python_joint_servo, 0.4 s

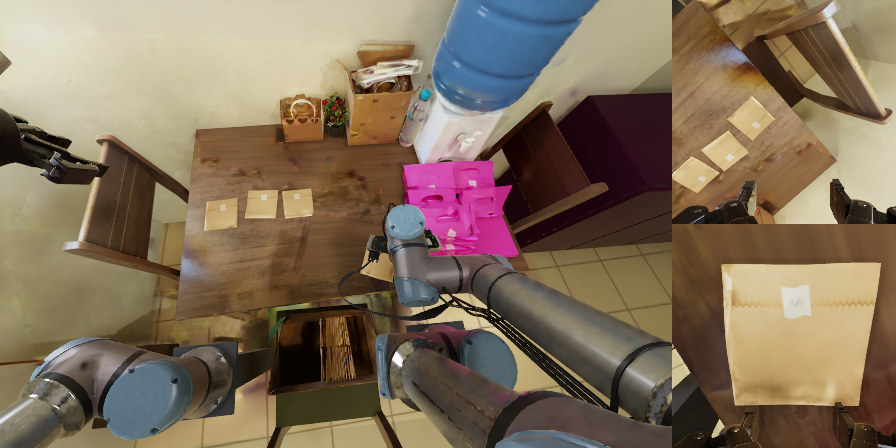R joints 87 -98 154 -143 -103 109, 244 -249 11, -8 -23 -97, 93 -36 1, 62. L joints 72 -127 112 -102 -82 24, 368 366 426, 46 -1 -89, 57 77 29, 62. Camera 71 -7 769, 40 -7 -91, -9 -100 3
right.servo_j([1.524, -1.703, 2.691, -2.491, -1.801, 1.911])
right.gripper.move(0.062)
left.servo_j([1.249, -2.214, 1.963, -1.772, -1.432, 0.419])
left.gripper.move(0.062)

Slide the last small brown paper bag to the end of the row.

right.servo_j([1.621, -1.635, 2.610, -2.417, -1.770, 2.193])
